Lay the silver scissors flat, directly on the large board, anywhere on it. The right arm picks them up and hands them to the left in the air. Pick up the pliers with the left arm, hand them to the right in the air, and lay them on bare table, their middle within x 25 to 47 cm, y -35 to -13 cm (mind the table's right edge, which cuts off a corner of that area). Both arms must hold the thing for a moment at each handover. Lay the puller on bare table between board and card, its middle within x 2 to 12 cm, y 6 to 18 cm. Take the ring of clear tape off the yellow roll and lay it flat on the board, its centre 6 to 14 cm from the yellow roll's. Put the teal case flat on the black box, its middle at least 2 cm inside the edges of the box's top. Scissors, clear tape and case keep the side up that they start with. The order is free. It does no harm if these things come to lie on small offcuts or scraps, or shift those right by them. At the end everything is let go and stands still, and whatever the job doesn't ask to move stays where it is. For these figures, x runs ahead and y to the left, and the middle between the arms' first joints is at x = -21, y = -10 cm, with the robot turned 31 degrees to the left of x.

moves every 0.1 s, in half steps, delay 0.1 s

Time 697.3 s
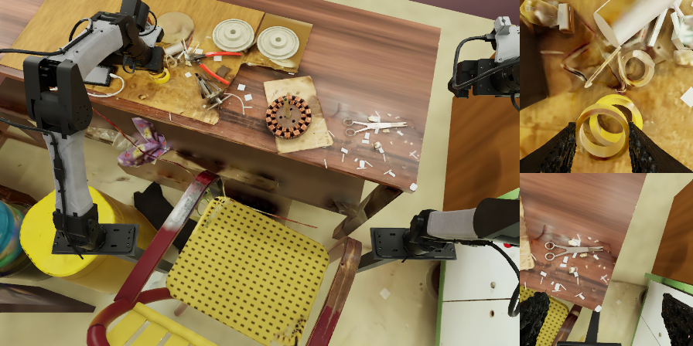C569 R612651357500590544600500500094 L422713416507595530598500479040

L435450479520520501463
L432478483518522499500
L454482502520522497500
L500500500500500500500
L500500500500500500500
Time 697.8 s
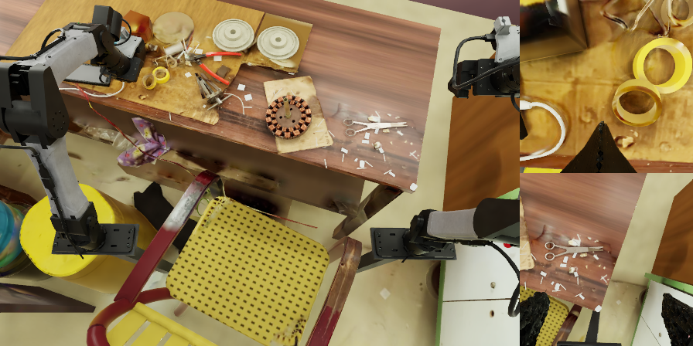C569 R612651357500590544600500500094 L408714406506596527596502473000

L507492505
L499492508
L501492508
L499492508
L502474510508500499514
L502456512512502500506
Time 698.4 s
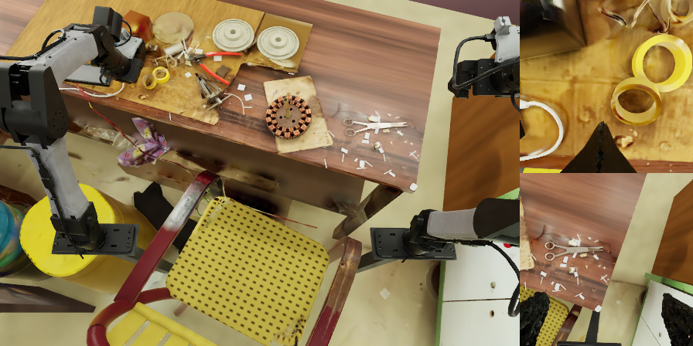C569 R612651357500590544600500500094 L409714406506596527596501473001

L509448517514514500511
L516442520516528499506
L523442525516542499523
L531442527514550500517
L536446530514554498526
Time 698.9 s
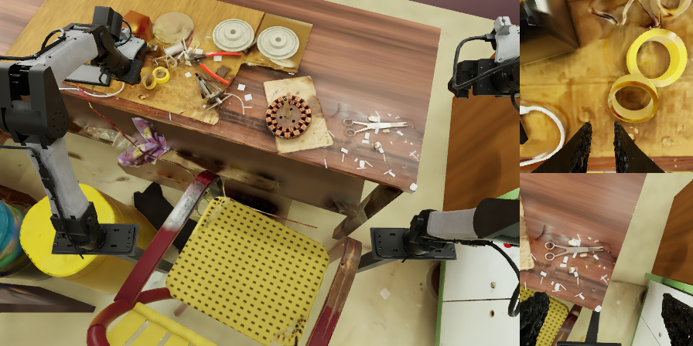C569 R612651357500590544600500500094 L410713406508596527593503463026

L533458529510552498518
L534476519506548497509
L533490515502544498518
L534496510500544498517
L535494514500544498509
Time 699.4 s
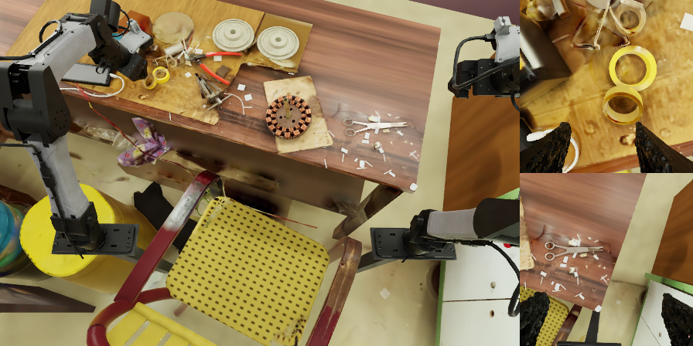C569 R612651357500590544600500500094 L412708410514595527580506440060

L533490513501536496500
L528486509503526495500
L525486506503516495500
L524486508503510493500
L522486510503508493500
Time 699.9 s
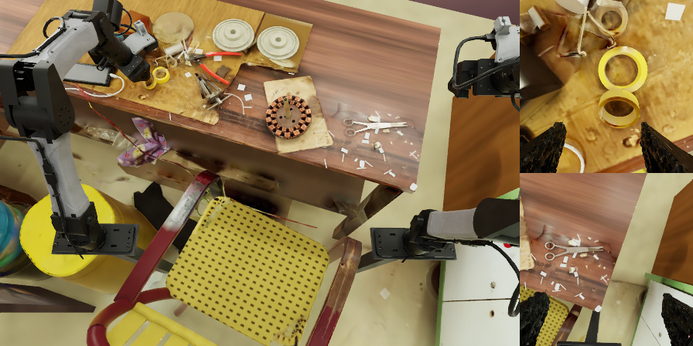C569 R612651357500590544600500500094 L414709410516596524571506430064

L520486511503508493500
L518488509503506495500
L513494504
L506500501
hold
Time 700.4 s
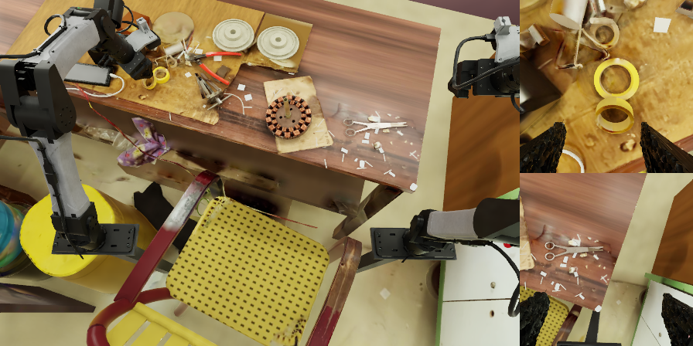C569 R612651357500590544600500500094 L417707411519595525568505427064

hold
hold
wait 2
L500504500502508498500
L502510500505516493500
L501524496501516494500
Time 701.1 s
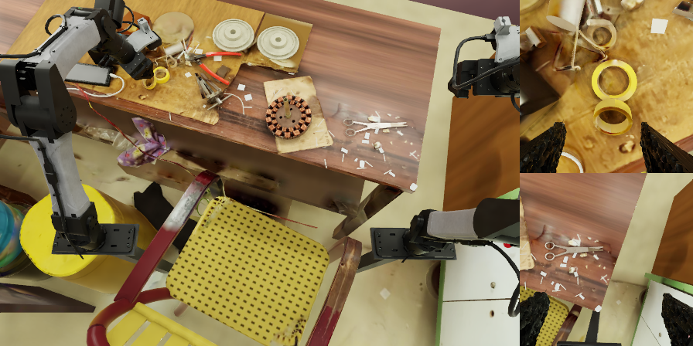C569 R612651357500590544600500500094 L417708411520595525567505426064

L501538492497512494500
L497544492495508497500
L495546495495504497500
L493542497498502498500
L494536499498502498500
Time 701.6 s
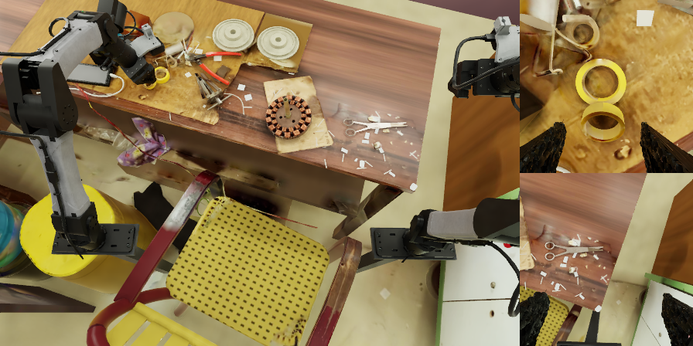C569 R612651357500590544600500500094 L419712409524595520561501421064

L494534501
L494532501498502498500
L494530501
L492524503
L492518503
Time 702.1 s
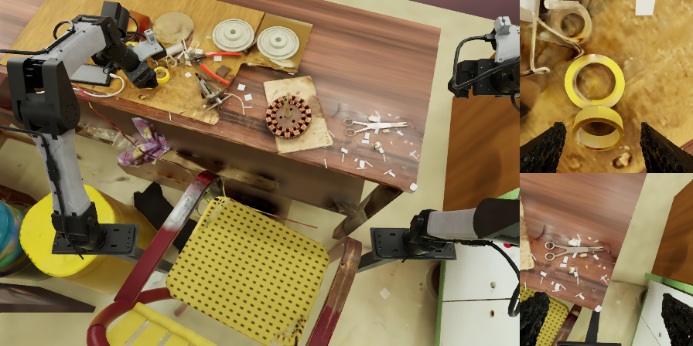C569 R612651357500590544600500500094 L419716408525595517560499420064

L492514503
L492514503
L492514503
L492514503
L494512501
L496508501
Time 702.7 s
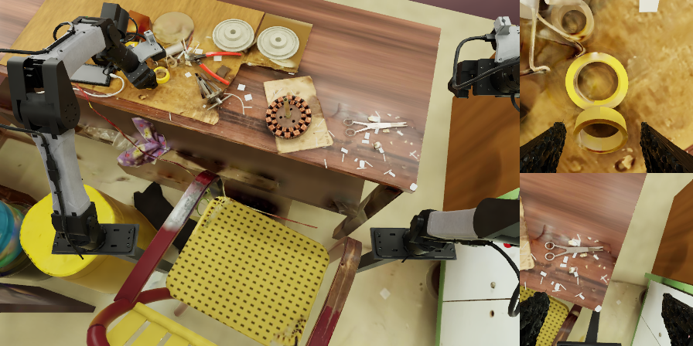C569 R612651357500590544600500500094 L418717409525595517560499420064

L500504502
hold
hold
hold
hold
